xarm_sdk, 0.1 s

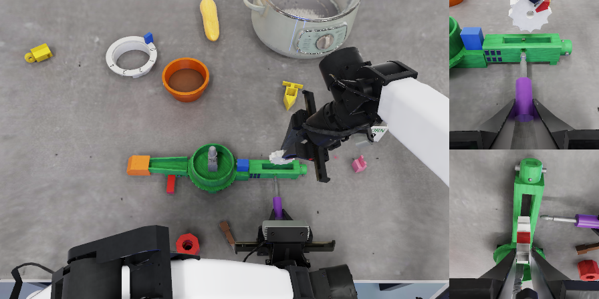R 322 -113 98, 0 46 -89, -100 -7 -4, 12. L 221 -105 34, 87 3 -49, 4 -100 0, 16. Camera 4 -1 706, 46 0 -89, 3 -100 2
right.set_servo_cartesian([322.3, -113.5, 97.9, -177.4, 27.6, -84.8])
right.set_gripper_position(112)
left.set_servo_cartesian([220.9, -105.4, 33.6, -179.8, -60.4, 2.0])
left.set_gripper_position(150)

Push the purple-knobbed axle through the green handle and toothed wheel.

right.set_servo_cartesian([321.7, -107.6, 90.4, -180.1, 28.7, -88.0])
right.set_gripper_position(0)
left.set_servo_cartesian([220.8, -105.4, 33.3, -179.9, -60.3, 2.0])
left.set_gripper_position(0)
